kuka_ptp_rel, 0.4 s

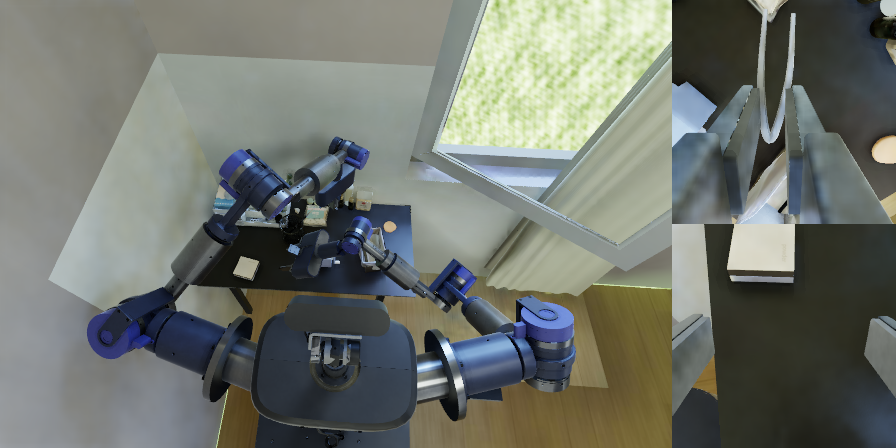R joints 140 -95 -130 -81 42 74 -12, 356 194 129, 14 70 -70, 98 -20 0, 67. L joints -39 115 92 -62 161 64 -74, 549 43 191, 2 1 -100, 74 -67 1, 11. Camera -174 -6 1301, 50 3 -86, 7 -100 0

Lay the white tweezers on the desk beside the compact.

R: PTP_REL {A1 -2.77, A2 12.91, A3 5.42, A4 -8.86, A5 8.45, A6 4.97, A7 -4.28}
R: GRIP(66.8)
L: PTP_REL {A1 -10.25, A2 -1.56, A3 4.53, A4 -21.53, A5 -7.40, A6 -7.21, A7 1.48}
L: GRIP(5.0)
